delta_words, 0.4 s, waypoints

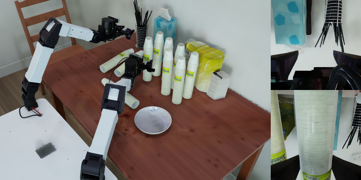R 69 850 1292, 55 -1 83, -84 0 55, 46. L -43 750 1456, 66 16 74, -75 3 66, 77. Camera 988, 0 64 77, 100 0 0

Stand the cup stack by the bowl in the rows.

R left 1 away 1 tipaway 0 open 34 L right 0 open 1
